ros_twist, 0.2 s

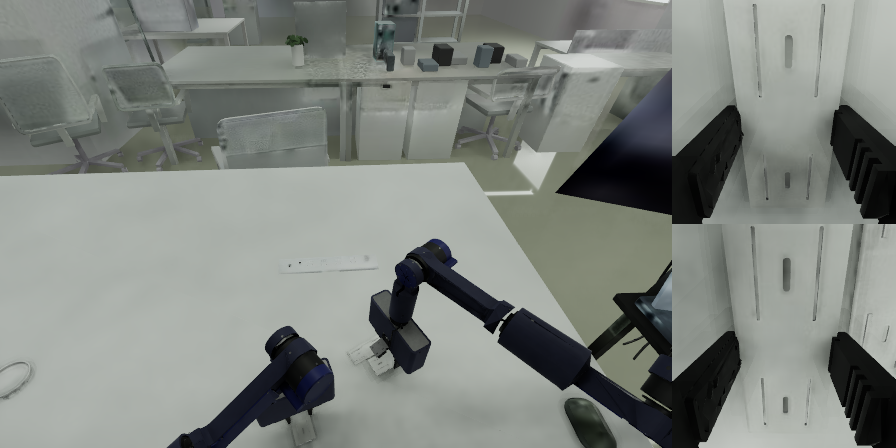R 624 -120 31, -1 1 -100, 88 48 0, 38. L 508 85 13, 1 0 -100, 35 -94 1, 38. Base. Camera 253 1 742, 76 1 -64, 1 -100 -1

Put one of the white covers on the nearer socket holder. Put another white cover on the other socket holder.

right_twist: {linear: {x: 0.000, y: 0.000, z: 0.000}, angular: {x: 0.00, y: 0.00, z: 0.00}}
right_gripper: {position: 0.025}
left_twist: {linear: {x: -0.001, y: -0.001, z: 0.000}, angular: {x: -0.01, y: -0.01, z: 0.00}}
left_gripper: {position: 0.024}
cmd_vel: {linear: {x: 0.000, y: 0.000}, angular: {z: 0.00}}
